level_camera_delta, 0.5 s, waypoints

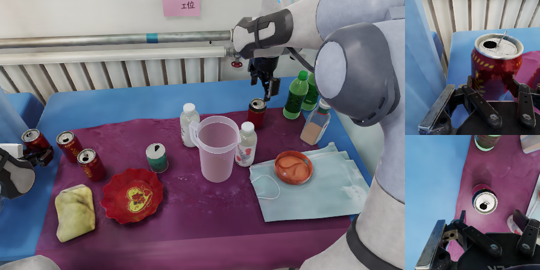R 185 653 726, 0 100 0, 38 0 -93, 88. L -582 771 586, 6 42 90, 100 -2 -5, 66. Camera 818, -2 77 64, 100 2 0

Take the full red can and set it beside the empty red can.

R501501499500497500501 L495510496500498502459
